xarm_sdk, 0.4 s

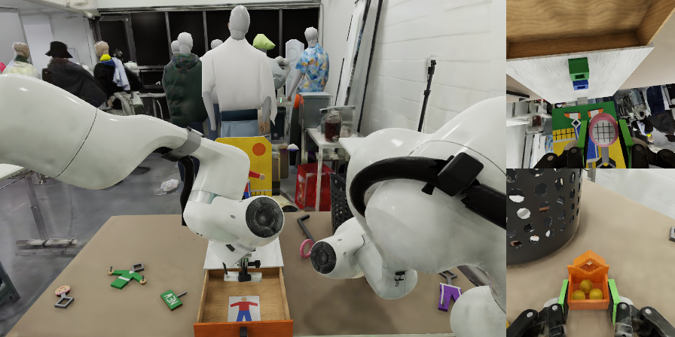R 474 -361 21, 63 -60 -50, -69 -73 0, 46. L 415 49 160, 78 18 -60, -16 98 10, 33. Camera -309 -14 611, 94 1 -34, 1 -100 -2
right.set_servo_cartesian([474.2, -360.8, 21.0, -179.6, -60.3, -43.8])
right.set_gripper_position(483)
left.set_servo_cartesian([415.5, 48.6, 160.5, 171.0, 52.4, -178.0])
left.set_gripper_position(348)

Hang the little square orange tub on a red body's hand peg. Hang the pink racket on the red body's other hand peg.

right.set_servo_cartesian([474.2, -360.9, 21.0, -179.7, -60.2, -43.8])
right.set_gripper_position(68)
left.set_servo_cartesian([461.0, 79.4, 212.2, 173.0, 80.7, -181.8])
left.set_gripper_position(0)
